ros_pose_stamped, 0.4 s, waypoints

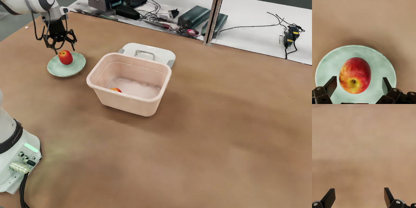R 585 -546 484, 6 0 -100, 1 -100 0, 87. L 513 675 73, -11 -11 -99, 68 -73 1, 84. Camera -137 -78 728, 59 22 -78, 36 -93 1
right_pose: {position: {x: 0.5855, y: -0.5461, z: 0.4835}, orientation: {x: 1.000, y: 0.006, z: 0.028, w: 0.002}}
right_gripper: {position: 0.0874}
left_pose: {position: {x: 0.5130, y: 0.6749, z: 0.0730}, orientation: {x: 0.928, y: 0.363, z: -0.070, w: 0.034}}
left_gripper: {position: 0.0836}

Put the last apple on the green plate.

left_pose: {position: {x: 0.4531, y: 0.5378, z: 0.1572}, orientation: {x: 0.968, y: 0.241, z: -0.067, w: -0.009}}
left_gripper: {position: 0.0838}
